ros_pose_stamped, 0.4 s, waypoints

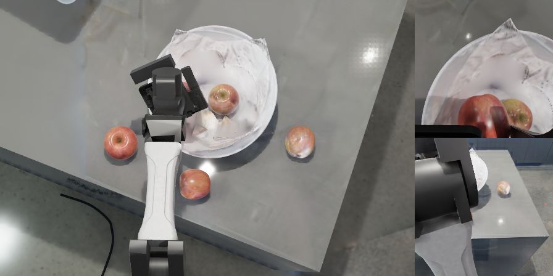R 498 148 148, 61 18 -77, 59 -75 29, 70. Camera 169 -31 1301, 23 8 -97, 35 -94 0
pose: {position: {x: 0.4982, y: 0.1481, z: 0.1477}, orientation: {x: 0.873, y: 0.353, z: 0.335, w: 0.032}}
gripper: {position: 0.0698}

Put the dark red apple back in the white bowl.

pose: {position: {x: 0.5405, y: 0.1451, z: 0.1320}, orientation: {x: 0.865, y: 0.357, z: 0.351, w: 0.046}}
gripper: {position: 0.0542}
